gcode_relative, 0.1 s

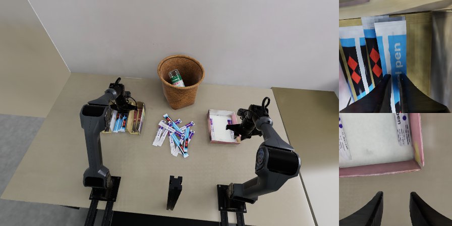R 273 -333 129, -1 0 -100, -13 -99 0, 28. L 409 298 30, -4 0 -100, 5 -100 0, 8. Camera -153 4 926, 56 2 -83, 8 -100 3

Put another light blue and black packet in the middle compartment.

T1 G91 G1 X0.0 Y0.0 Z0.0 A0.0 B0.0 C0.0 S27.4
T2 G91 G1 X0.3 Y-0.1 Z0.4 A0.0 B0.0 C0.0 S0.0
